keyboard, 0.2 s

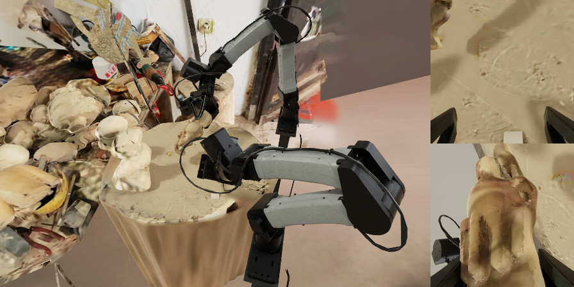R -41 524 801, -10 43 -90, 44 83 35, 58. L 7 585 620, -22 68 70, 96 29 2, 78. Camera 662, 0 61 79, 100 -1 0

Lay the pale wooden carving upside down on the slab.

R> a4 r5 s5 k4 l4 x40 L> a5 r11 w17 i1 j7 z8
